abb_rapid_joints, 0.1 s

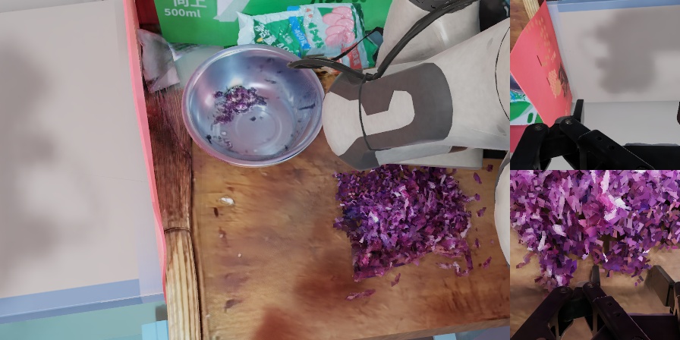R joints 2 32 2 -120 -3 153 14, 585 -212 10, 2 1 -100, 17 99 1, 53. L joints 1 -63 8 -160 2 125 5, 349 294 403, 46 -2 -89, 2 100 -2, 87. Camera 71 18 969, 47 -5 -88, -10 -99 0
T_ROB_R: MoveAbsJ [1.7,31.9,1.6,-119.7,-2.7,153.0,14.0], vmax, fine, tool0;
T_ROB_R: g_MoveTo 53.5;
T_ROB_L: MoveAbsJ [1.1,-62.7,7.7,-159.9,2.0,125.2,5.4], vmax, fine, tool0;
T_ROB_L: g_MoveTo 87.3;

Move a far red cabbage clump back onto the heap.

T_ROB_R: MoveAbsJ [2.2,31.1,1.3,-120.8,-3.1,152.5,15.2], vmax, fine, tool0;
T_ROB_R: g_MoveTo 53.2;
T_ROB_L: g_MoveTo 87.4;
